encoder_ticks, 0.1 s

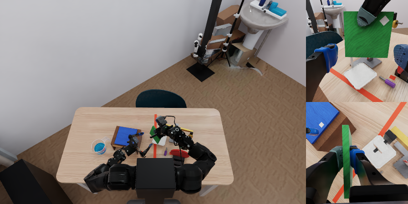R joints 47 37 -53 102 62 -16 -52, 324 -5 236, 38 52 -77, 57 -78 -24, 8. L joints -11 -45 45 86 -25 -18 -34, 280 55 212, 60 -80 0, -80 -60 -7, 82. Camera -180 -2 1279, 57 1 -82, 1 -100 -1
2581,2467,1446,3211,2758,1867,1454,8,1925,1541,2566,3027,1759,1845,1660,82

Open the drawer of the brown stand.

2581,2467,1446,3211,2758,1867,1454,0,2018,1479,2547,3082,1719,1902,1668,40
